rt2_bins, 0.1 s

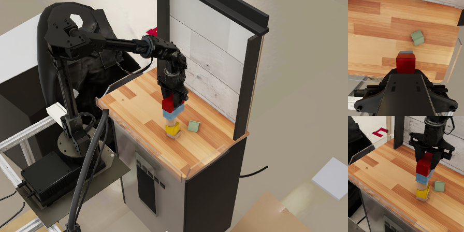R 264 -55 130, 1 -1 -100, 11 -99 1, 29. Camera -314 -683 980, 46 50 -73, 73 -68 0

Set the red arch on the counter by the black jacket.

0 127 130 133 128 130 128 163
